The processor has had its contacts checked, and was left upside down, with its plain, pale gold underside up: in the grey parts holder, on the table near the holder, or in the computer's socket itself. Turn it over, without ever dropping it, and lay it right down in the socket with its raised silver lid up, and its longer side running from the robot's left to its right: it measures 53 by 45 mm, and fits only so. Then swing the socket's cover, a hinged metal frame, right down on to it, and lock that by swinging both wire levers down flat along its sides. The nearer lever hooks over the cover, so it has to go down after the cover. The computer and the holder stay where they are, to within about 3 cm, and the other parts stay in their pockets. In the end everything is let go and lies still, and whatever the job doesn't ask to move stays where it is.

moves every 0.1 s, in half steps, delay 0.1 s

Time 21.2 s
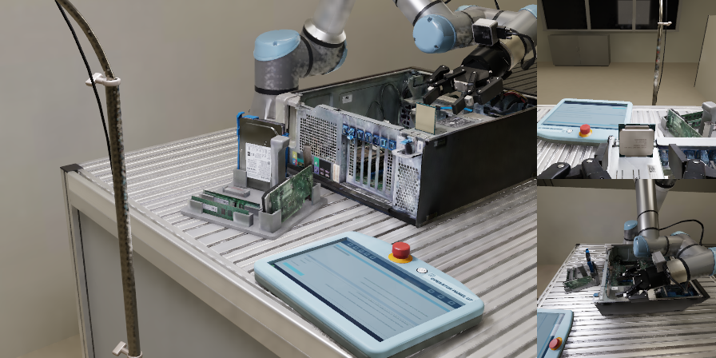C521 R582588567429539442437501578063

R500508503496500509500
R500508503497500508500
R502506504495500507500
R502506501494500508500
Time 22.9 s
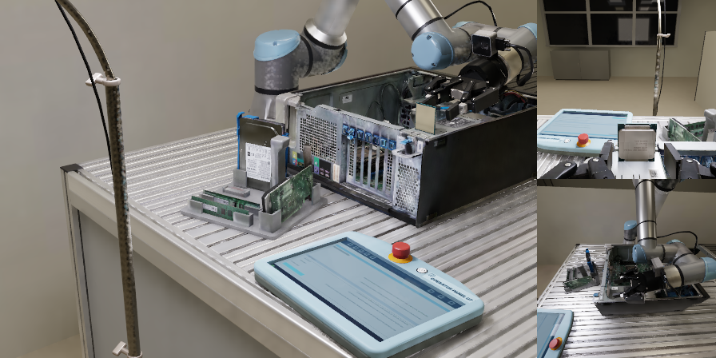C521 R580590566426530440437501577055

R493506495
R492506494
R493506495
R493504495
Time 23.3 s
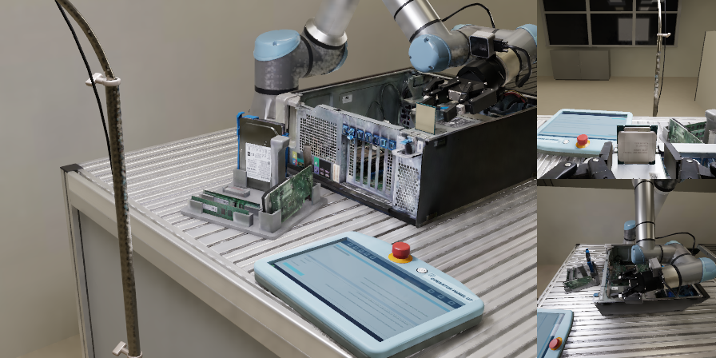C521 R579590565426530440437501577055

R493506495
R493506495
R495506497
R495504497
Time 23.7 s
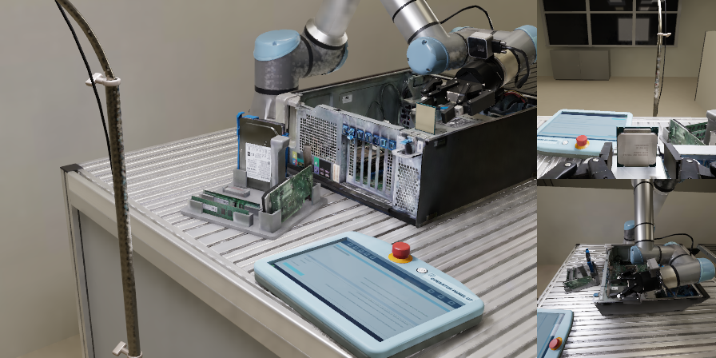C521 R578590564426530440437501577055

R495504497
R495506497
R495506497
R495506497
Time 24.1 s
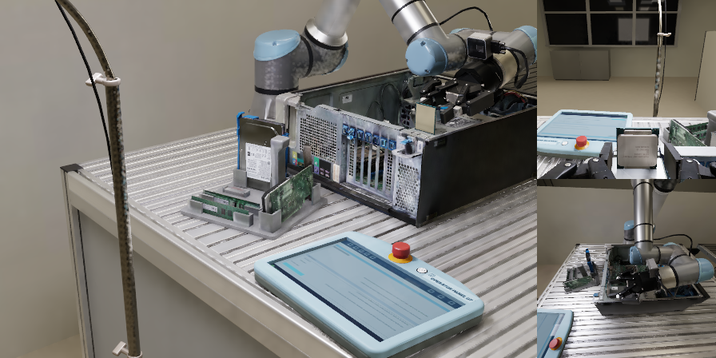C521 R577591563426530440437501577055

R495506497
R495506497
R495504497
R497504498
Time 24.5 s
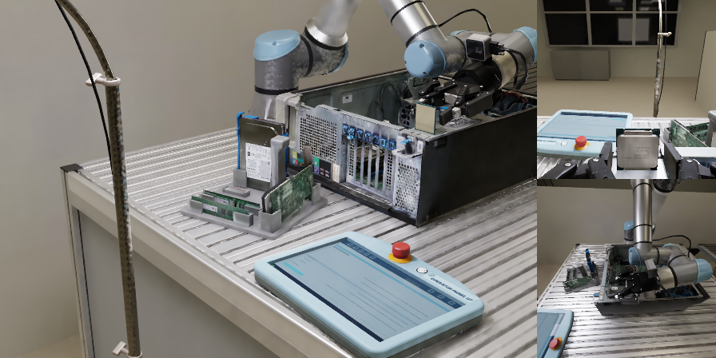C521 R577591563426530440437501577055

R498504499
R500504500
hold
hold
hold
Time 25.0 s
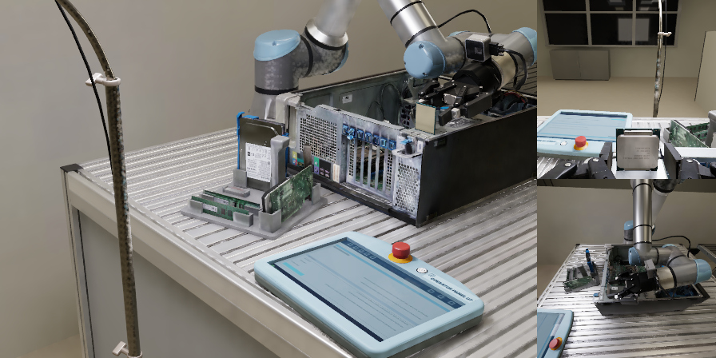C521 R576591563426530440437500578055

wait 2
R500500500499500502476
R500500500499500502476
R500500500499500502477
R500500500500500500489
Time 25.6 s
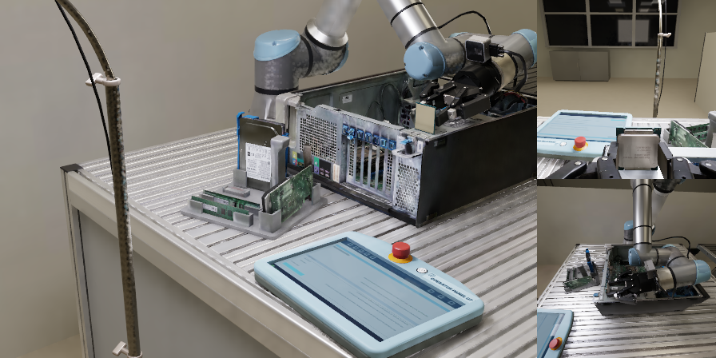C521 R576592563426529440437500578042

R500500500500500500489
R500500500500500500489
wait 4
R500492500
R500486500
R500476500505500493490
R500472500509500487490
R500468500518500478490
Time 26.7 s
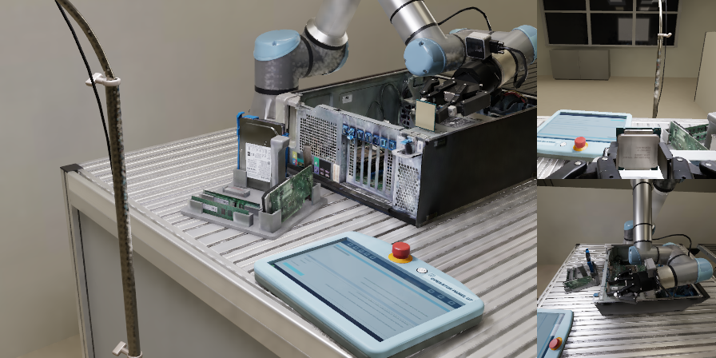C521 R576590563426532440437500578042

R500468500521500473490
R501476498514500480490
R501488498506500492490
hold
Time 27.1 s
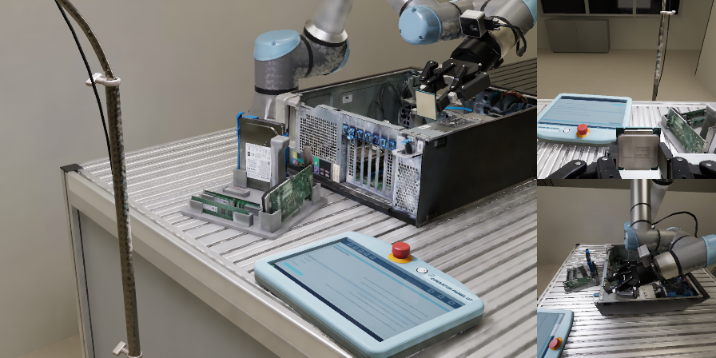C521 R576585563432547444437500578042

hold
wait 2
R500500507502500497490
R497504532507498490490
R493508569515498479490
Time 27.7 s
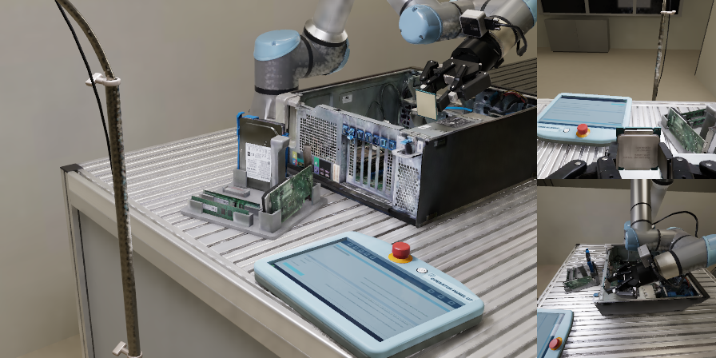C521 R576585564432548445437500577042

R490512605523498470490
R489518637528498464490
R490526664533498460490
R492530682534500458490
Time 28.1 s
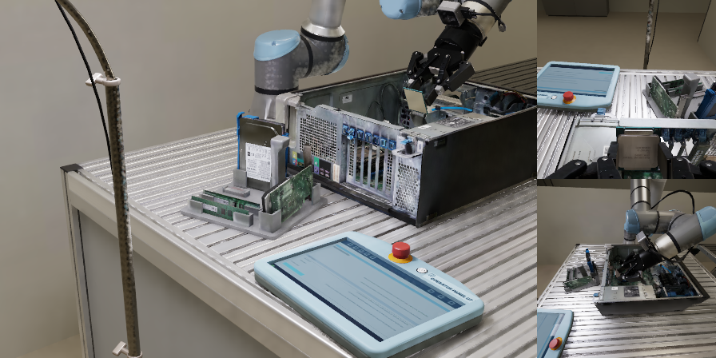C521 R575588583444568453436500577042

R494532689535502456490
R499532683533502460490
R503530663530502465490
R502524629523502474490
